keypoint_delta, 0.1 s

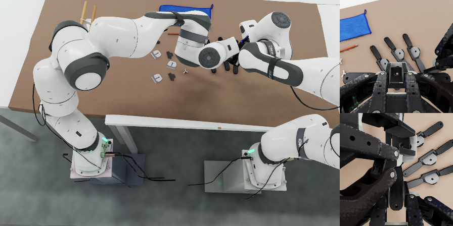R 297 965 653, -21 96 19, 44 -9 90, 24. L 238 943 690, 30 72 62, 90 1 -44, 23. Camera 1114, 1 93 37, 100 -1 0

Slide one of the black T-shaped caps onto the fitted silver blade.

R500500500510498520490502479 L502500500479501509519501489
